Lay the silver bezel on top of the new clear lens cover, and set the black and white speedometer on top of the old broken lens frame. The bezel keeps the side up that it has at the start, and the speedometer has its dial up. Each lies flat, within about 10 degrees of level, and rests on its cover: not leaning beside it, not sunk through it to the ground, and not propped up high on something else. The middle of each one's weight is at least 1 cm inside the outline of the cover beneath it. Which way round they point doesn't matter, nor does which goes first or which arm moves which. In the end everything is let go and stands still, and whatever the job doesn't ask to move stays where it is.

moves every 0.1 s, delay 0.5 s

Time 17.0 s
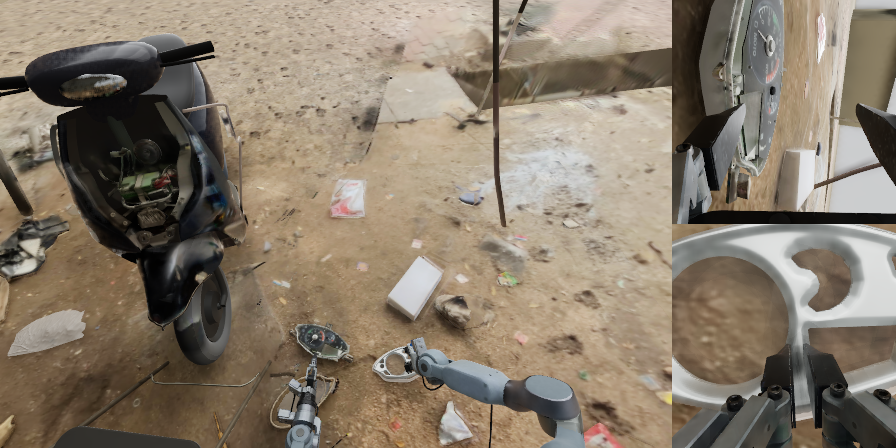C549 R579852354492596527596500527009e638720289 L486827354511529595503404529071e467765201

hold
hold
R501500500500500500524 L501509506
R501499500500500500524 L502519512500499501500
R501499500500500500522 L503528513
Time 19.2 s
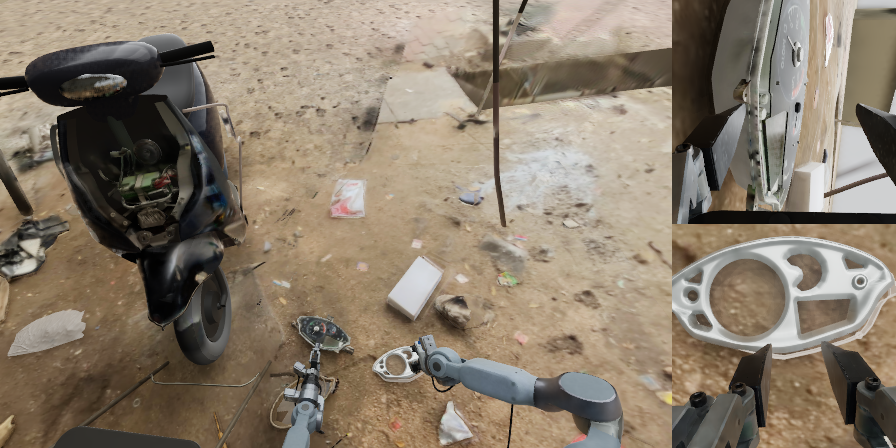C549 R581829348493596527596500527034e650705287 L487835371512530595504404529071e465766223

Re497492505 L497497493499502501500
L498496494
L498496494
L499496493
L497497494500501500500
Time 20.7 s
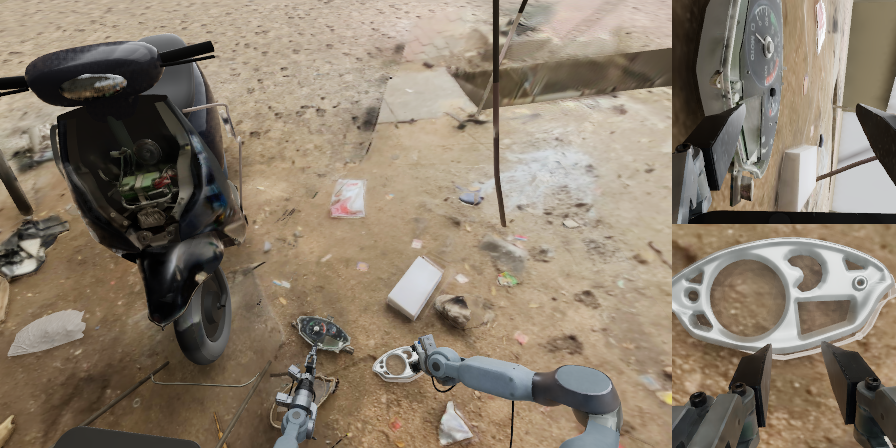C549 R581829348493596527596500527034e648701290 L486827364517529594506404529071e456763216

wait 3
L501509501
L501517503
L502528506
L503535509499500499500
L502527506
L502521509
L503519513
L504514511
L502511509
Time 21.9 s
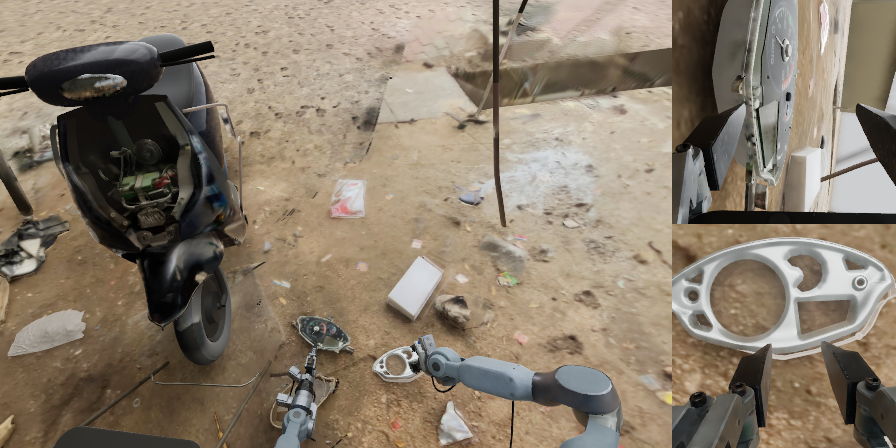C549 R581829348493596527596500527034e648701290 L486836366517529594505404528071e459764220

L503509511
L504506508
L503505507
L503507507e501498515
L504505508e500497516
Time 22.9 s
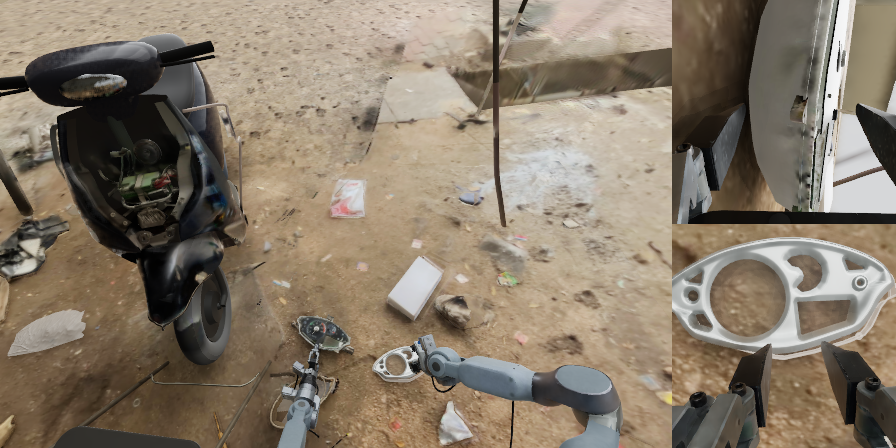C549 R581829348493596527596500527034e648701290 L488847375517529594504404529071e466765236

L502503504500501501460
L502501502500501501460
L502499501500501500460
L502499501500501500460
L502499501500500500460
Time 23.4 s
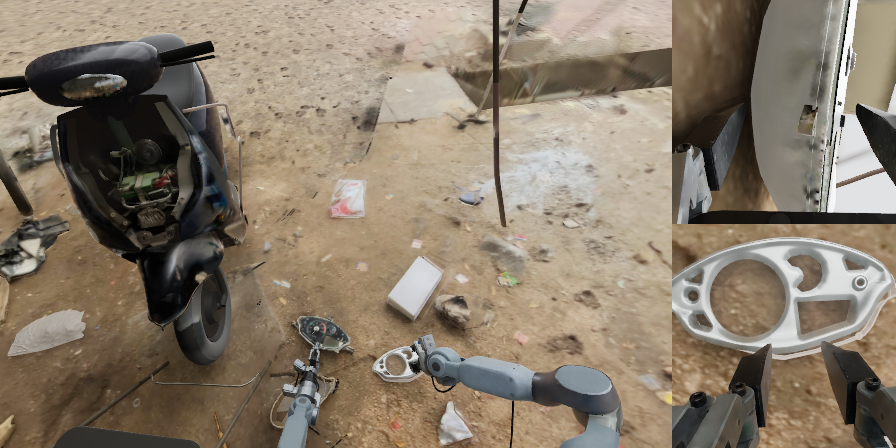C549 R581829348493596527596500527034e648701290 L488849377517529594504404529071e467765240

L502499501500500500460
L502499501
L502499501
L502499501
L502499501
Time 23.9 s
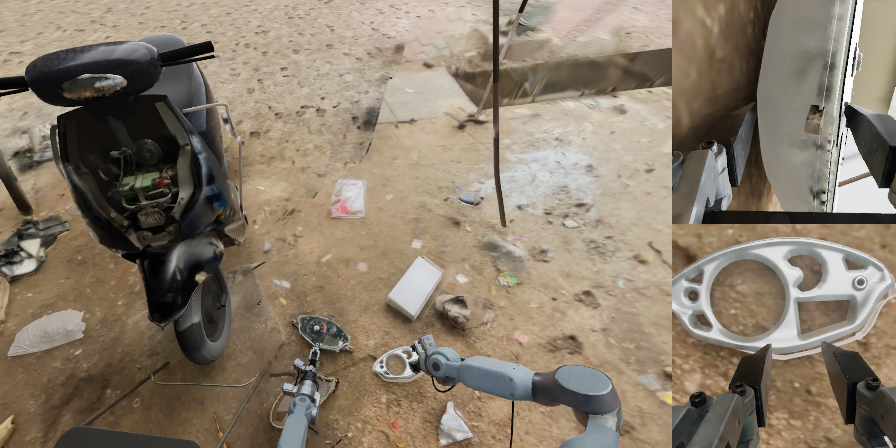C549 R581829348493596527596500527034e648701290 L488849377517530594505405530056e468765241

L502499501
L502499501
L502499501
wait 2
L501498501
L501496501
L501493500
L499491500501500500460
L498493500501500500460
L498496501501500500460
L497498501501499500461
L497499501501499500462
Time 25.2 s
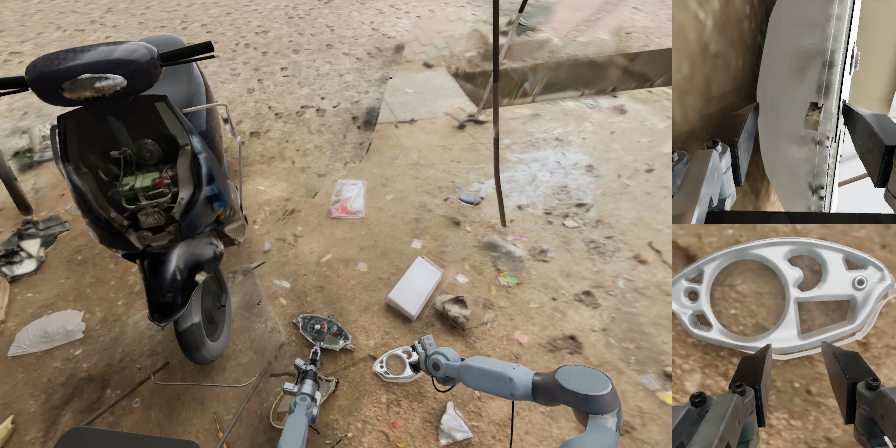C549 R581829348493596527596500527034e648701290 L489848378517531594505405530049e468765241

L497499501501500500462
L497499501500500500463
L497499501
L497499501
L497499500
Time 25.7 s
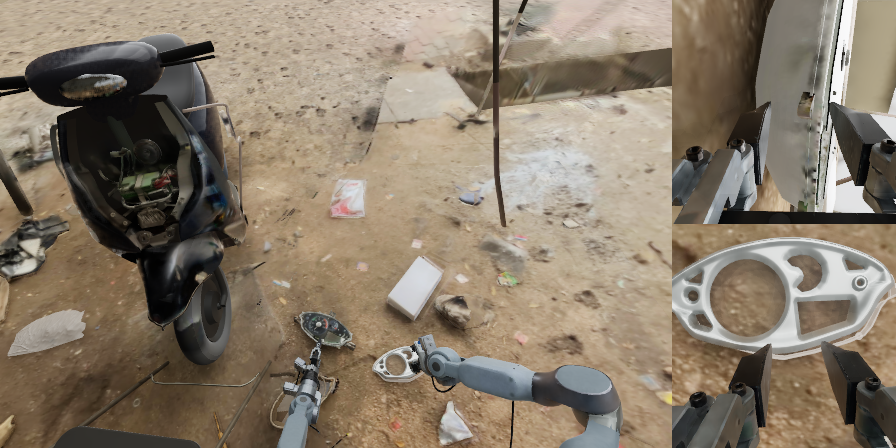C549 R581829348493596527596500527034e648701290 L489847378517530594505405529038e467765239

L497499500
L497499500
L497499500
L497499500
L498499500
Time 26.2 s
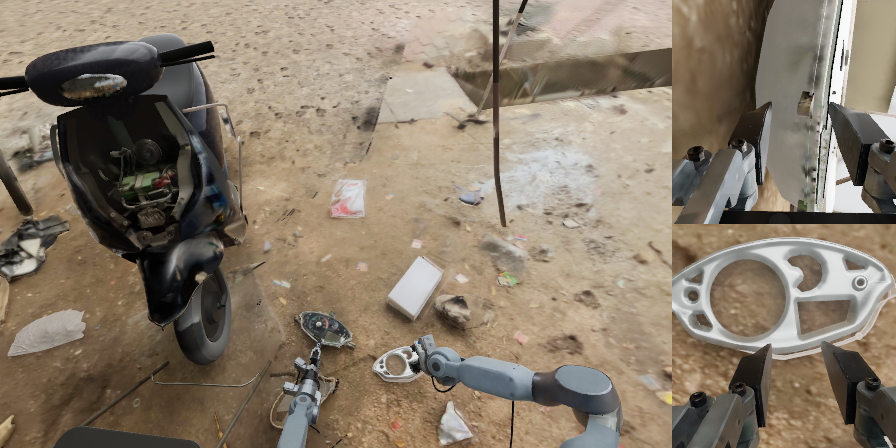C549 R581829348493596527596500527034e648701290 L489847378518530594505405530036e467765239

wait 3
R488502505502495502500 L499501501500500500531
R476505510504490503500 L499503501500500500531
R469508511505488504507 L499505501500500500527
R468509511505487504507 L501507500500500500510
R479507508503490502505 L502506500
R478507509503490502505 L503506502499501500500
R473508512505488504500 L503506504499502500500
R477507509504490503500 L503505503e498496512
R479508509503491502505 L503505503500502501500e498496512
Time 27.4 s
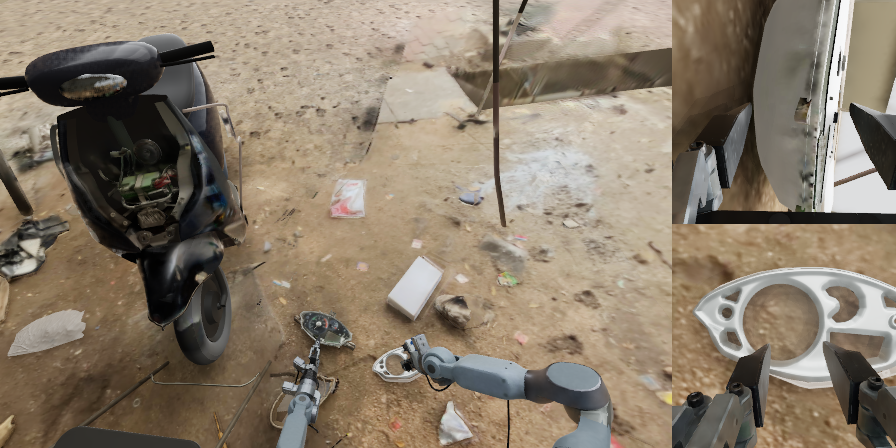C549 R569830352482593531590503543039e644702293 L488847378517529594505404528064e467764241

R472507513505488503500 L504505503500503502500
R477506510504490503500 L502505503
R480508509504491503505e488513502 L503504502
R474509512505488503500e484516503 L504504502499502500500
R475507509503491503500 L504504501
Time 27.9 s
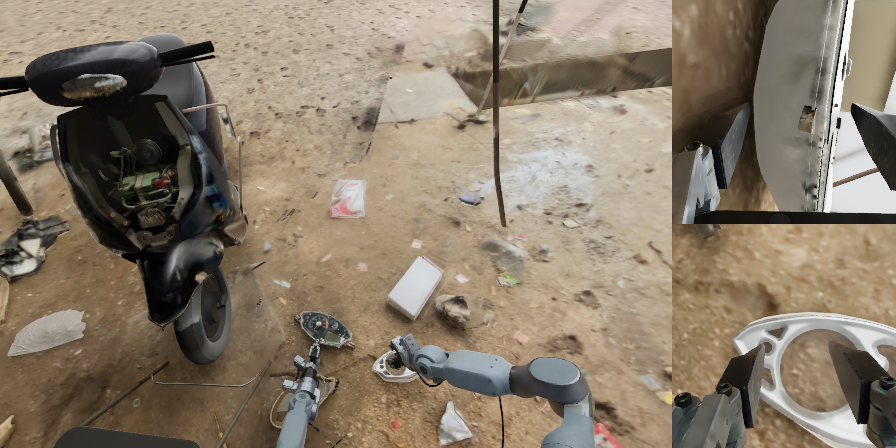C549 R557833357471590533580504560045e637706297 L489848381518528594505404528065e468763245

R479505511503492503505 L502503500
R480505511504491502500 L503503498
R481506509504492502500 L503503498
R486506506503494502500 L503503498
R491506505502495501500 L503503498
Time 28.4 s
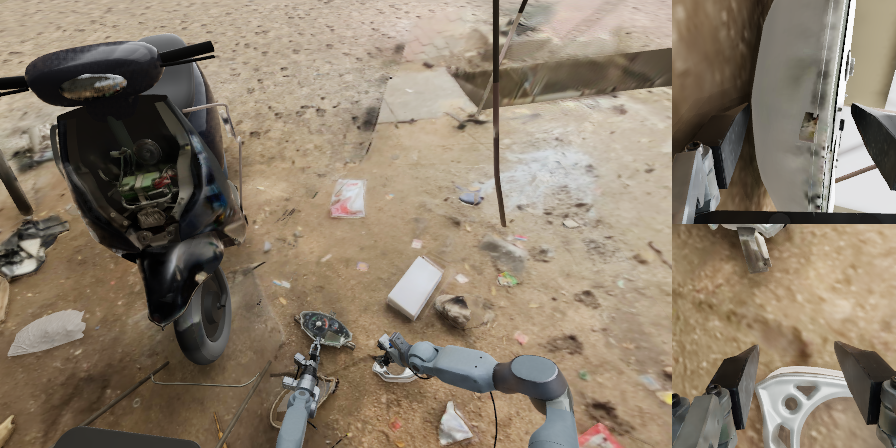C549 R542836362458585533566504575052e629710299 L489848383520528594506404528065e468763248

R492505504501496500500 L503503498
R492503504501496500500 L503503498e496498503
R493503503501497501500 L502502499e495498503
R494503503501498501500e496508498
R494504502501497501500
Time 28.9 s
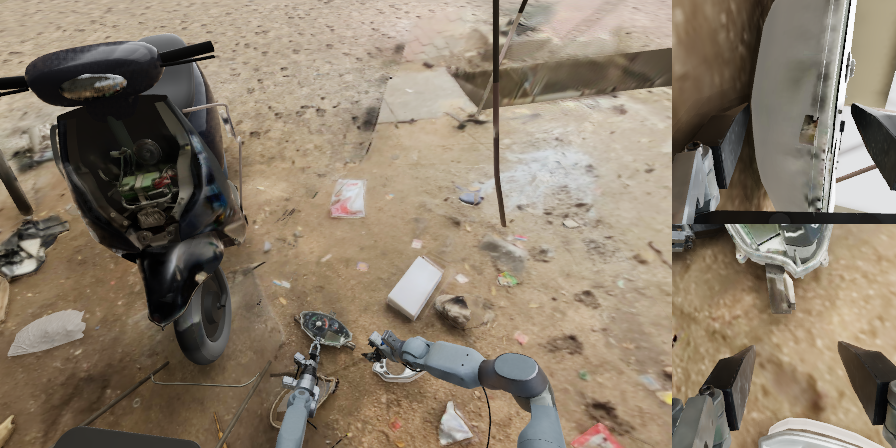C549 R533838366450581532555502583056e622714301 L489848383520528594506404528065e468762249

R493502503501497501500 L498501500
R495501503 L497501500
R498501501 L498501500
R499502499
R500502499
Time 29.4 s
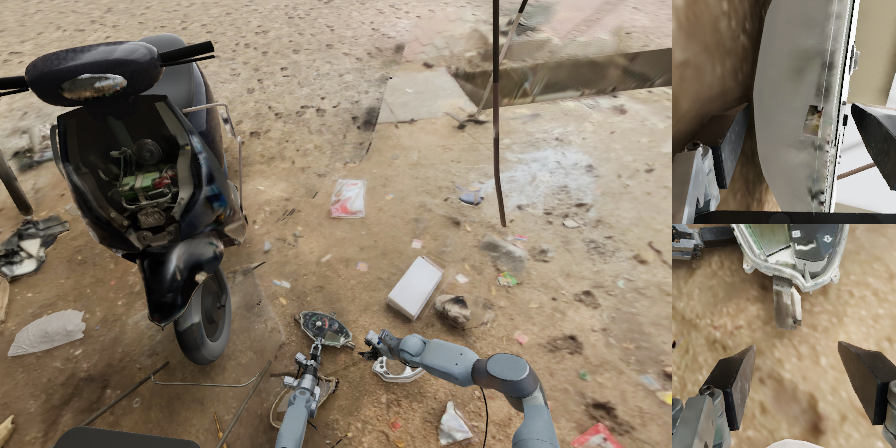C549 R529839368447579530550501587056e618716301 L490849382521529593506404528065e467762250

R499501499
hold
hold
hold
hold
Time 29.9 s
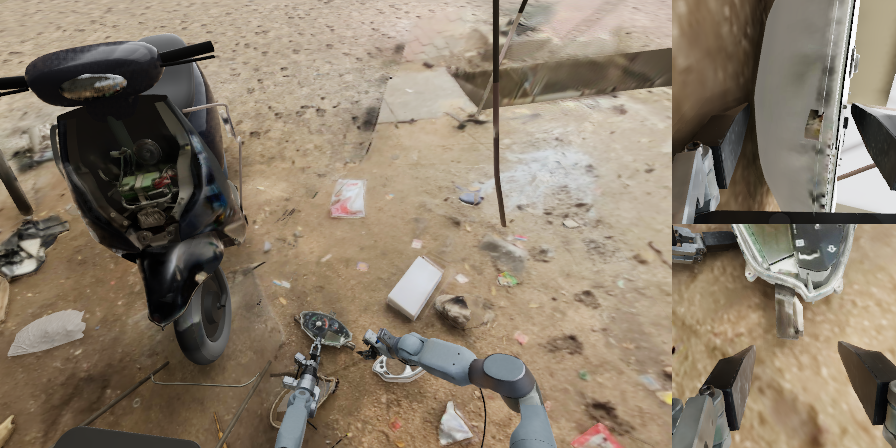C549 R528839369446579530549500587056e616717302 L489849383521529594506404528065e467762250

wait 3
R496507501
R491512503
R487517505501499500495
R488517507501500500495
R492516507
R496509505
R497507505e493512494
R496507505e492513494
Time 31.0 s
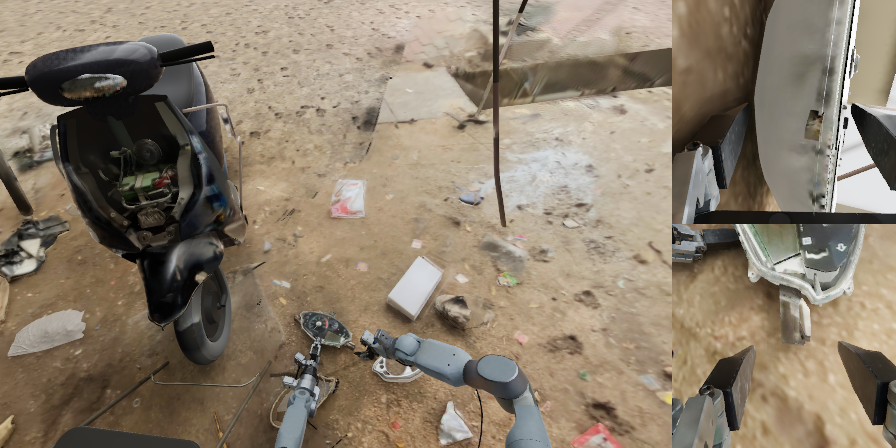C549 R524843370446579530548500588055e612720301 L489849383521529594506404528065e467762250

R494507503
R495505504
R497504504500500501495
R497505504500500501495
R498506504 Le495498502
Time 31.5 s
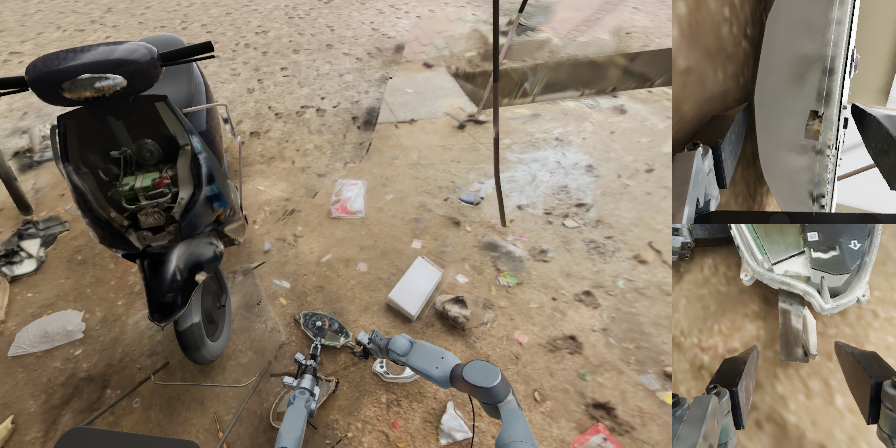C549 R521849371446579530548500588051e604726299 L489849383521529594506404528065e467762250

R497504503 Le495498503
R499502502501500500460
R500500502501500500460
R500500501500500500465
R500500500500500500477
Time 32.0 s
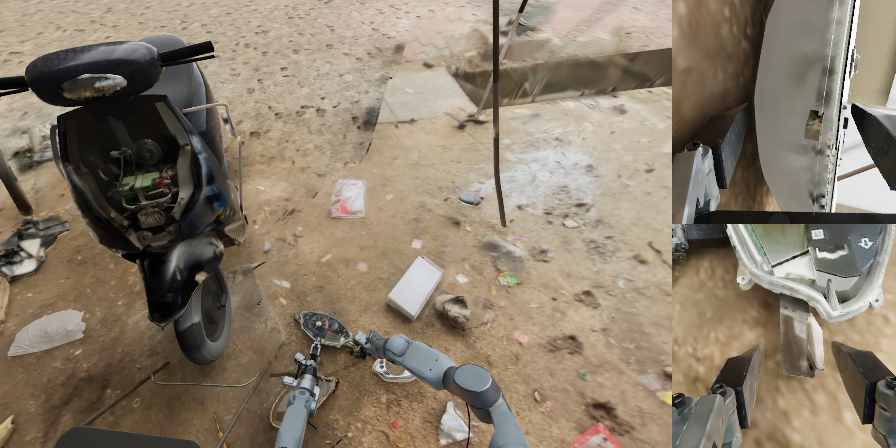C549 R519851373446579530548500588047e600729298 L489849383520529594505404528065e467762250

R500500500500500500477
R500500500500500500477
L500500499500500500460
L500500499500500500460
L500498501500500500460
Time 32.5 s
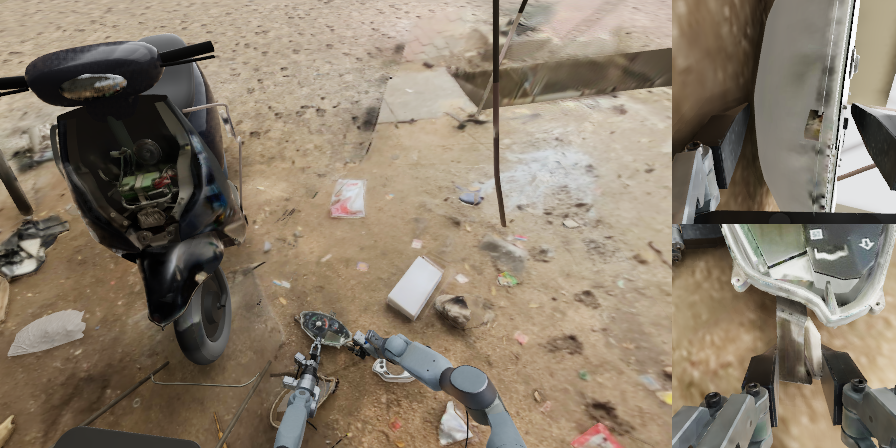C549 R519852373446578530548500588024e598730297 L490849383521529594506404528065e466761251

L500498501500500500460
L500499501501500500460
hold
hold
hold
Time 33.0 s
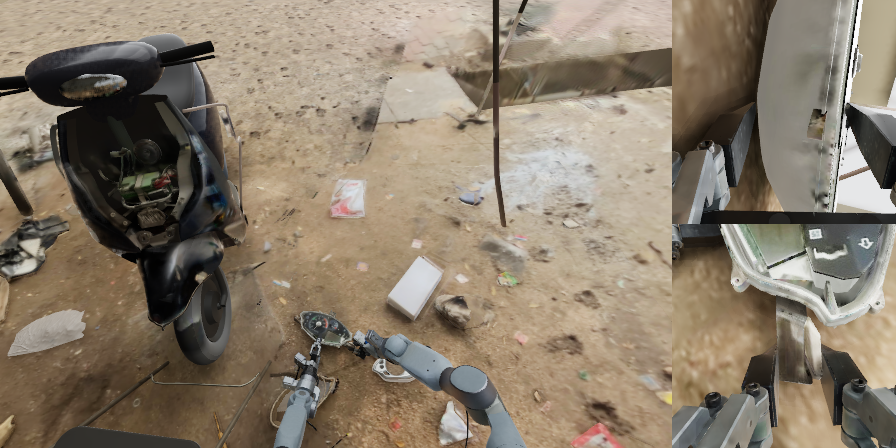C549 R519852373446579530548500588024e598730297 L490849382521529593506404529058e466761251

hold
hold
hold
hold
hold
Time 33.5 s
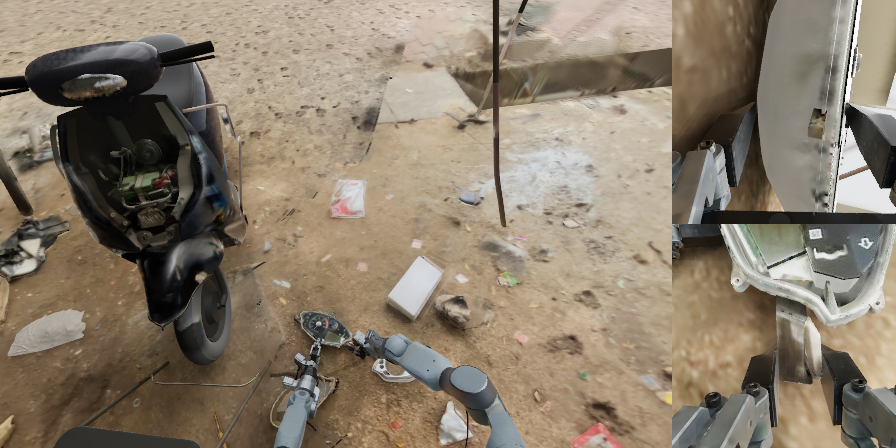C549 R519852373446579530548500588024e598730298 L490849382521529594506404528057e466761250

R499498499 L500496501
R499496499 L500494501
R499493500 L500491501
R499491501 L500488502
R498492502 L499489504
R498495502 L500491505
R498497502 L500492505
R498497502 L500492505
R498497502 L500492505
R498497502 L500492505
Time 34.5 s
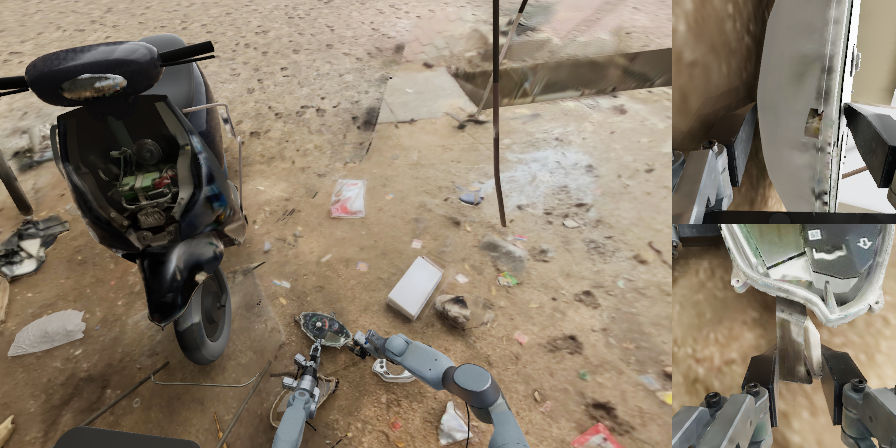C549 R519850373446579530548500588024e600729298 L490848381521530593507405529055e464761248

R498497502 L500492505
R499498502 L500493505
L501495504
L501495503
L501495503
L501496503
L501496503
L501496503
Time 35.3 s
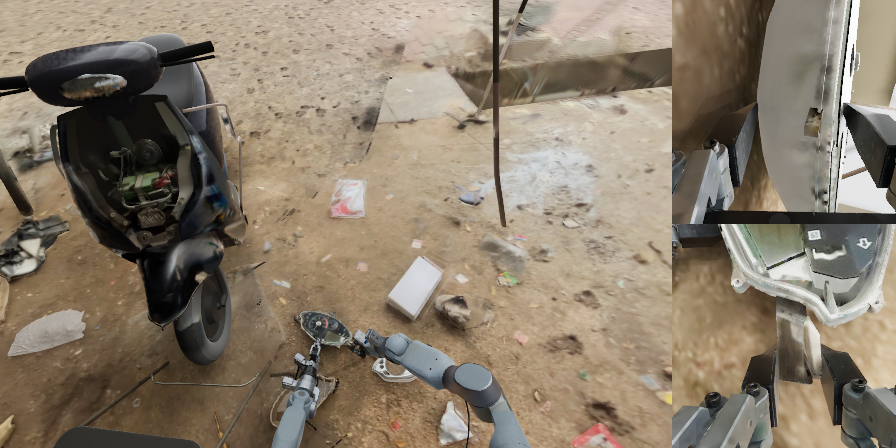C549 R519849373446578530548500588024e600728299 L489847382521529593507404529055e463761248

L501496503
L501496503
L501496503
L501496503
L501497502
L501498502
L501498501
L501498501
L501498501
R499497496 L500495499
R498493493 L499491496
R496490488 L497488490
R494488484 L496486487
R493487479 L495486481
R492488475 L494486477
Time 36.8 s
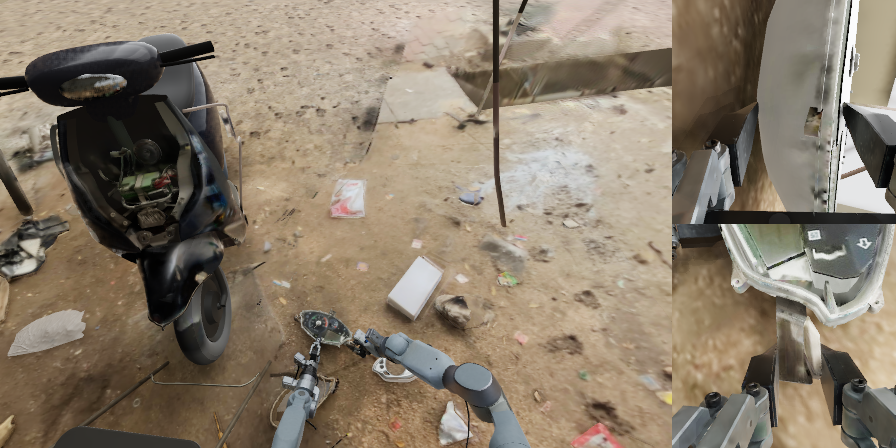C549 R519849374446578531548499587024e602727299 L489847382521529593506404528054e462761246

R490493470e520503494 L493492473
R490496469e518507491 L492496472
R489499467 L492499471
R488500467 L491500471
R488500467 L491500471
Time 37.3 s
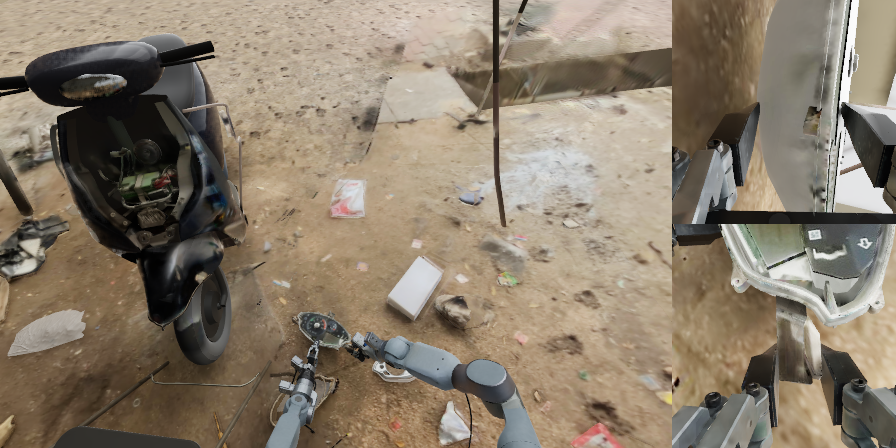C549 R516843366446578531549499587024e609724300 L487840374521529594506404528052e454761236

R489500467 L491500471
R489500467 L492500471
R489501467e508512490 L492501471e494496473
R489501466e507514488 L492501470e495496473
R488501466 L491501470
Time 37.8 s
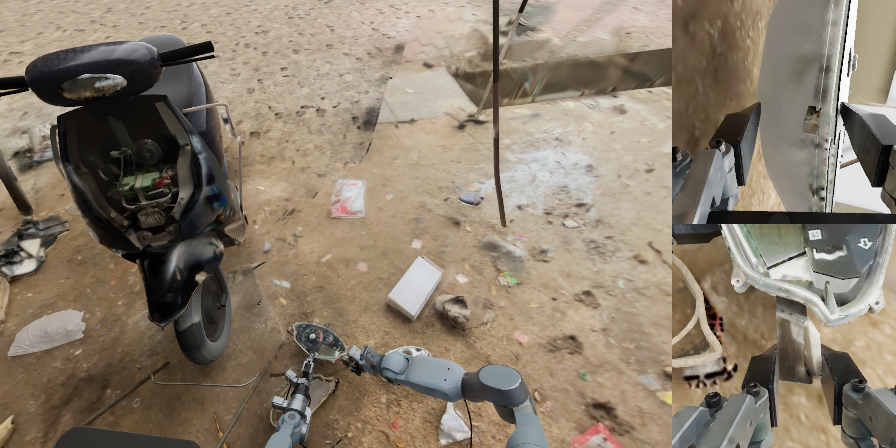C549 R512842353447579531549499587024e616726297 L483839360521529594506404528051e447759224

R488500467 L491500471
R488500467 L491500471
R489500466 L492500470
R489500466 L492500470
R489500466e503513488 L492501470
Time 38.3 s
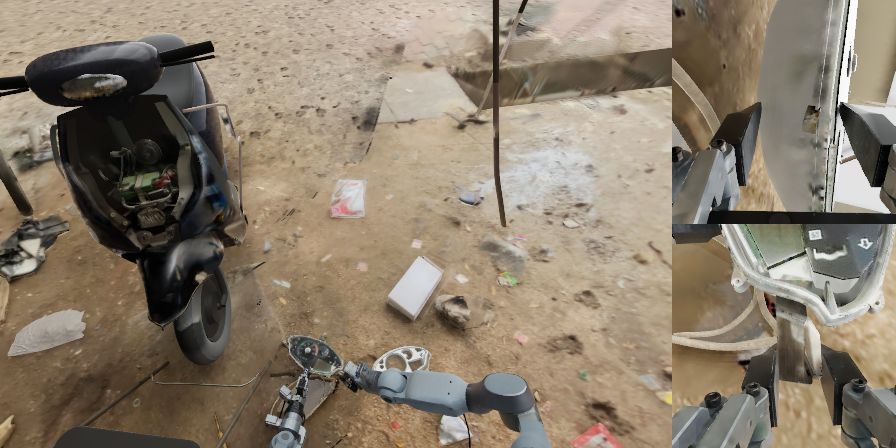C549 R508842338447579531549499587024e619730293 L478840346521529594506404528050e442756212

R489501467e502515487 L492501471
R489501466 L492501471
R489500466 L492500471e498491478
R492499478 L495500482e501495484
R493501479 L496501483
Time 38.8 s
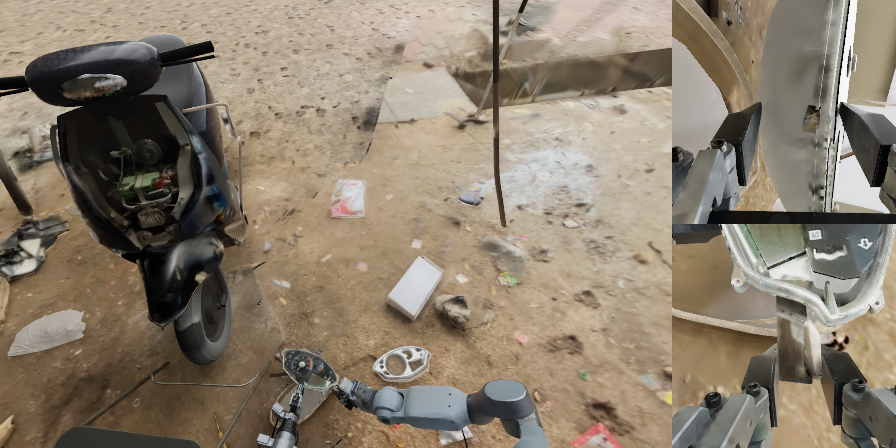C549 R504842324447579531548498587024e620733290 L474839332521528594506404528050e438752203

R492500479 L495500483
R492502477 L495502481
R493503481e499510491 L497504485
R494504484e499510491 L497504489
R495504485 L498505490
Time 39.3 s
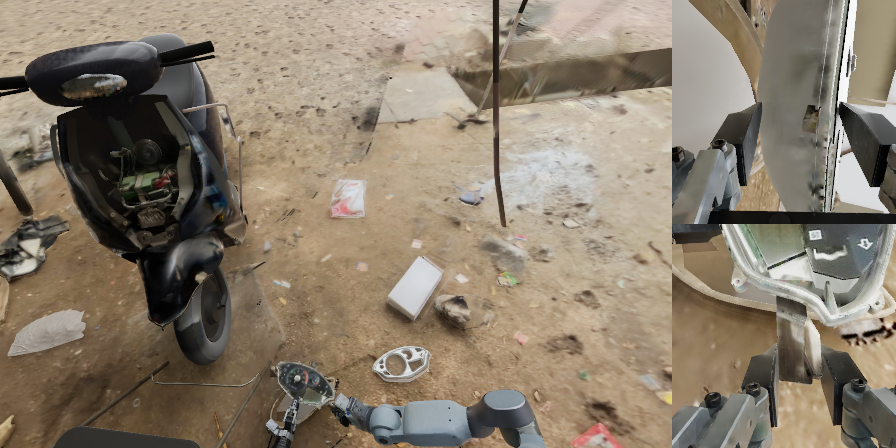C549 R500842314446578531549499587024e620738286 L470839321520528594506404528049e436748196

R495503487 L498504491
R496503489 L499504493
R497505490 L500506495
R497507491 L500508496
R497508492 L500509497
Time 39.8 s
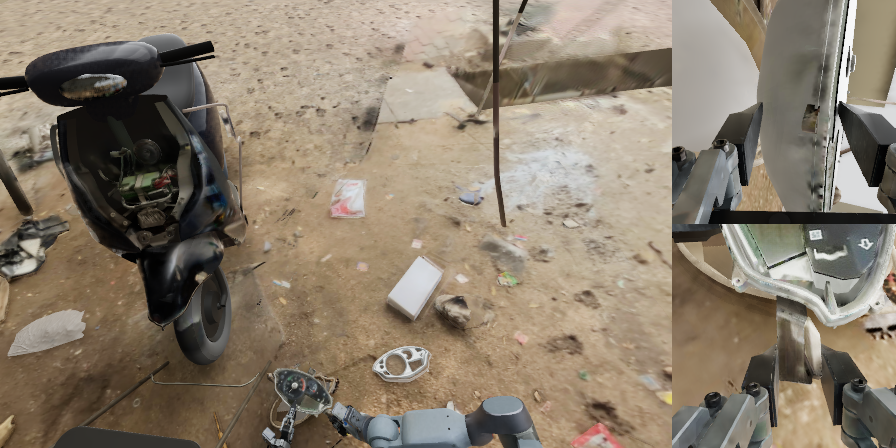C549 R498843307446578531549498587024e619741283 L468841315520528594506404528049e436747193

R497505494 L501506498
R498502494 L501503498
R498501494 L501502498
R498501494 L501501499
R498501494 L501501499
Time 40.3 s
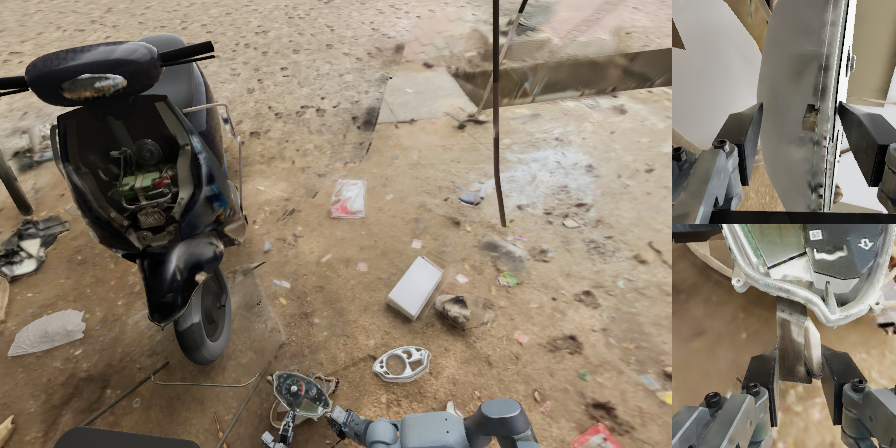C549 R498846305446578531549499587024e618743282 L468843313520528594506404528049e437747193

R498501494 L501502499
R498501494 L501502499
R498500495 L501501499
R498502495 L501503499
R498503495 L501504499
R498504495 L501505499
R498504495 L501505499
R498505495 L501505499
R498505494 L501505499
R498505495 L501505499
R498504495 L501505499
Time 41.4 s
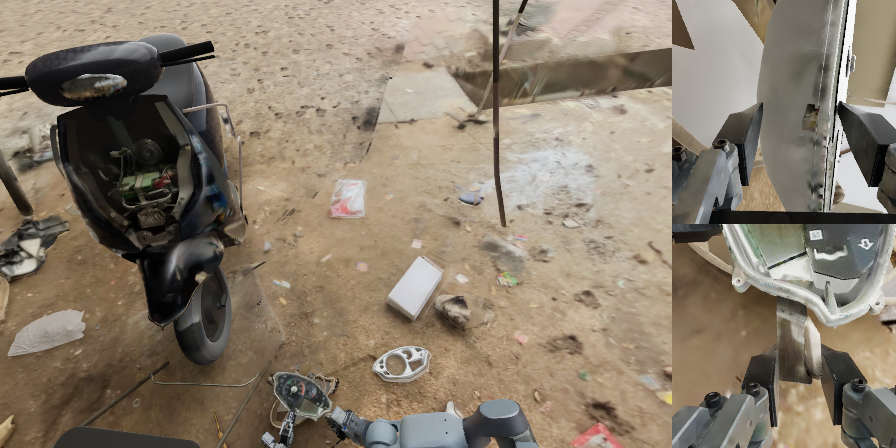C549 R498847305446578531549499587024e618743282 L468844313520528594506404528049e437748193

R498504495 L501505499
R498505494e500506494 L501506499
R500500500500500500490 L500500500
R500500500 L500500500500500500490
hold
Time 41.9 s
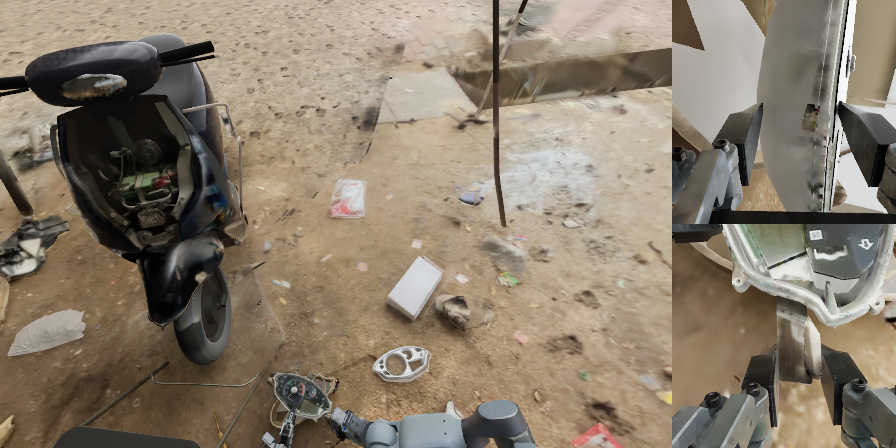C549 R498849305446578531549499587024e617744281 L468846313520528594506404528049e438749194

hold
hold
hold
R500501499 L500502500
R500502499 L500503500
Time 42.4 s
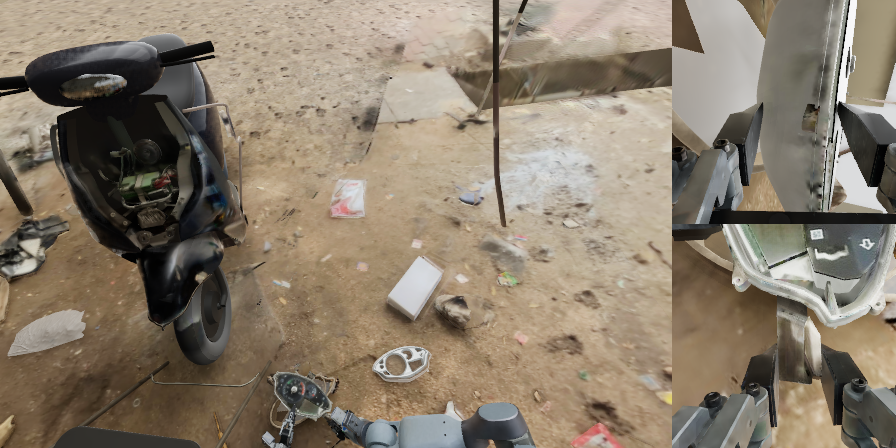C549 R498849306446578531549498587024e617745280 L468846313520528594506404527048e439750194

R500503499 L500504499
R500504499 L500505499
R500504499 L500506499
R500503498 L500507498
R500500500 L500500500500500500490
hold
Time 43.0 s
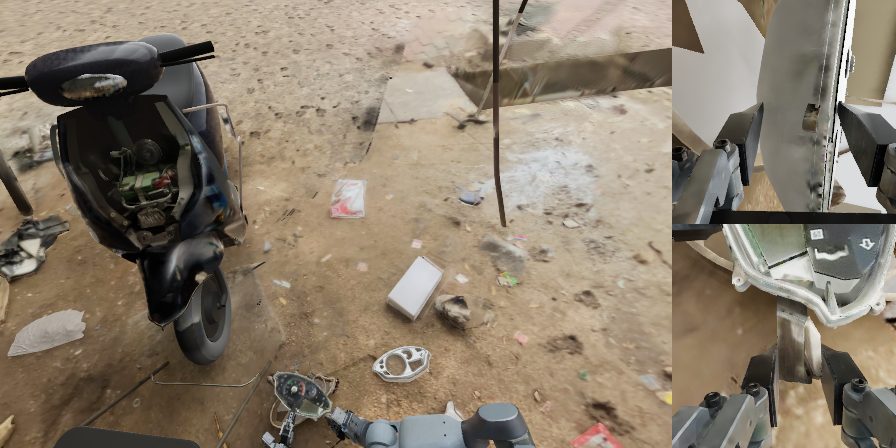C549 R498850306446578531549499587024e617745280 L468846314520527594506404526048e439750195

hold
hold
hold
L500500499500500500514
L500500499500500500514
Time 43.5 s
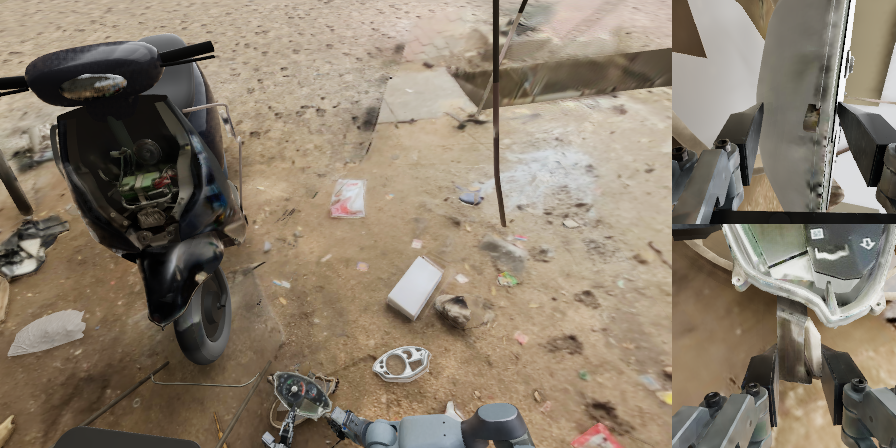C549 R498850306446578531549499587024e617745280 L467846314520526594506403525048e440751195

R500500500500500500523 L500500499500500500512
R500500500500500500523 L499503496
R502498500501501500520 L499503492
R505496503501501500507 L498502488
R509491500 L496500482
R513486499 L495500477
R514482499 L495499476
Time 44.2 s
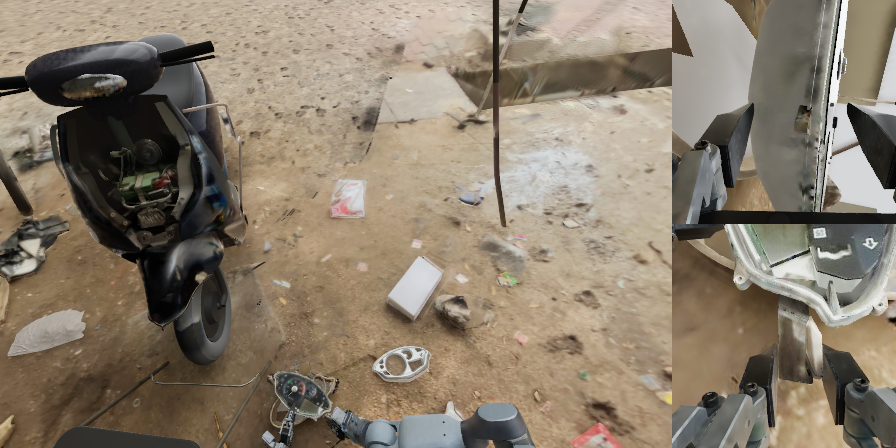C549 R497850305446578530548500588040e617745280 L467845315520525595505403524060e439750195

R512482498e518496495 L496498478
R510484499e516497494 L496498482
R506490501 L498501486
R509487500 L498494487
R514482498 L497486486
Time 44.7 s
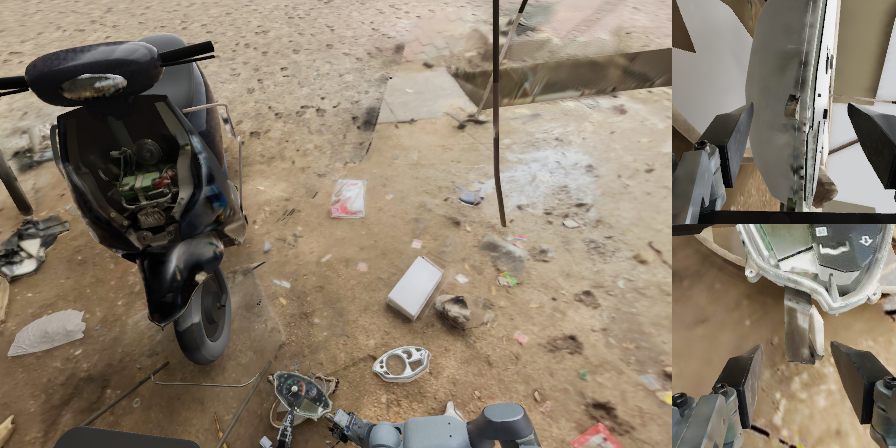C549 R501845302446578530548499588046e622744280 L466842309520524595505403523061e437747191

R510486501 L498493488
R503493504 L500502492
R502498506 L500506494
R503499507 L499507493
R502499506 L498507493
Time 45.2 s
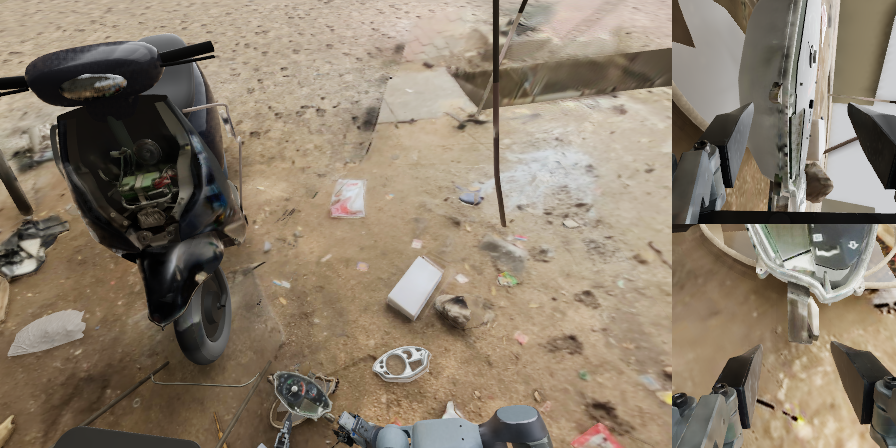C549 R506839300446579530548499588046e628742278 L465836304520524595506403523061e435743188

R502499506 L498507493
R502499505 L498507494
R502499505 L499507494
R501499505 L499506495
R501499504 L499505495
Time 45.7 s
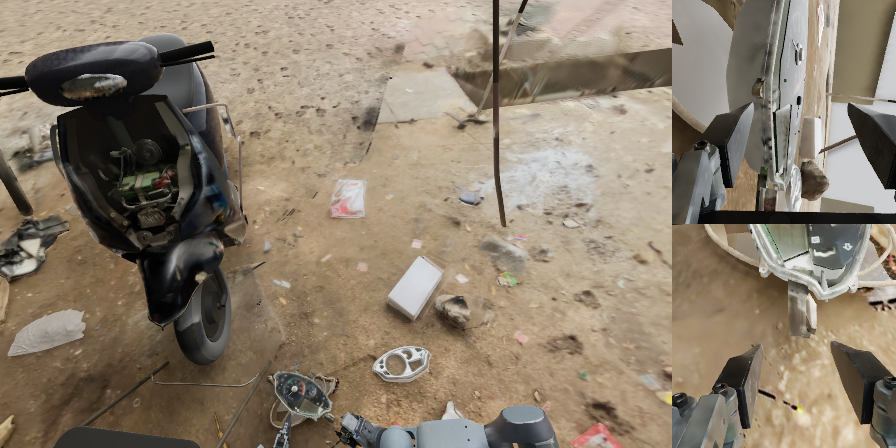C549 R506837299446578530548499588046e630740278 L465835304521524595505403523061e433741186

R501499504 L499505496
R501500504 L499505496
R501500504 L499505496
R501499504 L499505496
R501499504 L499505496
R501500504 L499504496
R501500503 L500503497
R501500503 L500502498
R501500503
R501500504
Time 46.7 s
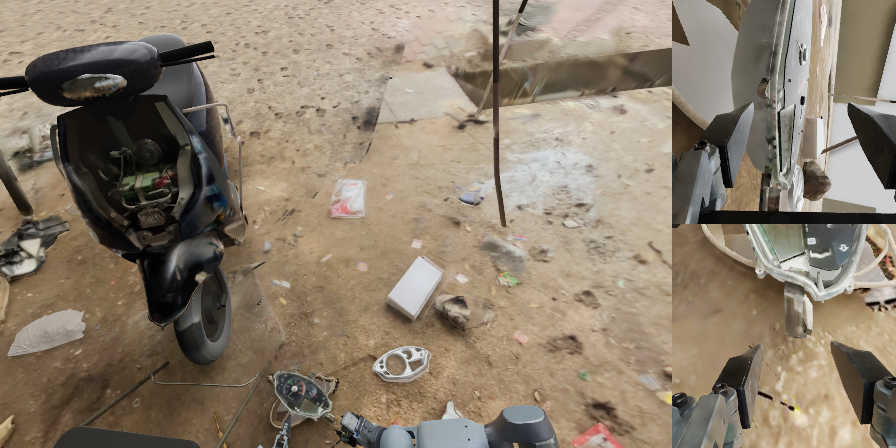C549 R506837300446578531548499588046e630740278 L465836303520525595505403524061e433741186

R501500504
R501500503
R501499503
R501499503
R501500502
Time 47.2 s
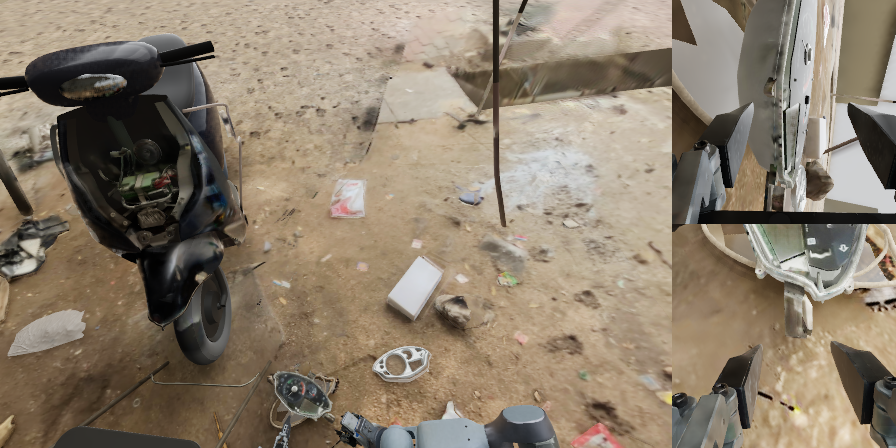C549 R506837300446578531548499588046e630740278 L465836302520526595506403525061e433740186

R501500502
R501500502
R501500502
R501500502
R501500502
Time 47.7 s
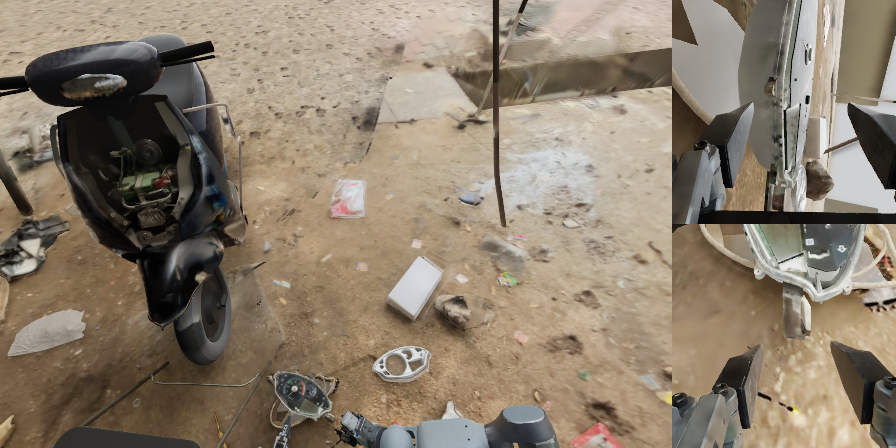C549 R506837300446578531548499587046e630740278 L465836302520526594506403525061e433740186

hold
hold
hold
hold
hold
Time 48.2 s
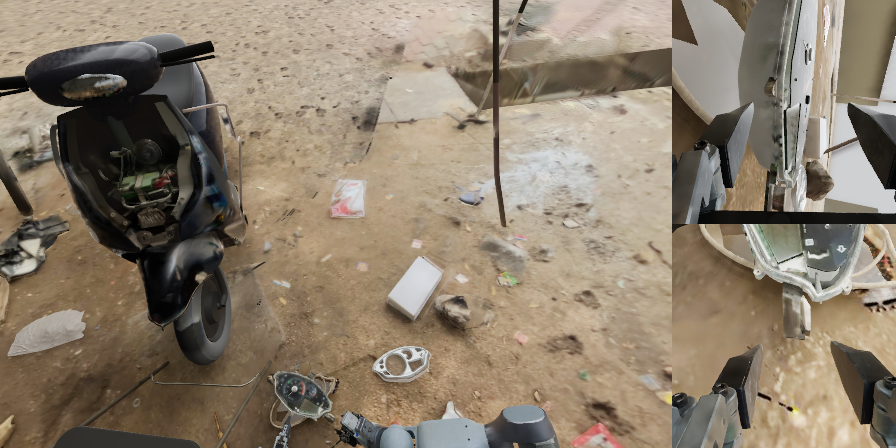C549 R507837300446578531549499587046e630740278 L465836302520526594506403525061e433740186

done
